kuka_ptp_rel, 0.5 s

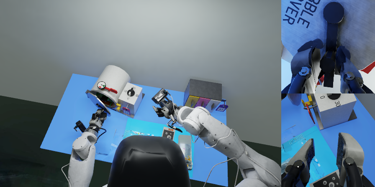R joints -12 -36 25 -115 -10 8 49, 481 -62 303, 53 63 -57, 77 -64 0, 32. L joints 93 -86 -92 -111 -27 29 0, 500 245 135, 94 -14 -32, 35 31 88, 18. Camera 64 4 1167, 48 2 -87, 5 -100 1

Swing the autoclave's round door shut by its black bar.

R: GRIP(32.0)
L: PTP_REL {A1 -3.71, A2 -5.61, A3 4.88, A4 6.14, A5 6.58, A6 -8.30, A7 6.54}
L: GRIP(13.6)
